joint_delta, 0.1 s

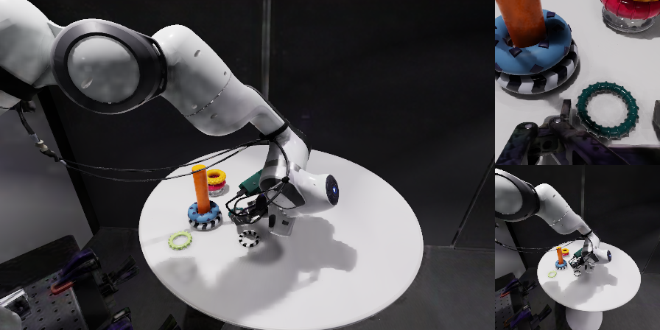R joints -13 59 -5 -84 54 103 33, 611 6 18, -11 81 -58, 99 14 1, 80. Camera 195 -488 541, 59 65 -48, 74 -68 -1

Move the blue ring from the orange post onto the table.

R475444503433500511292499
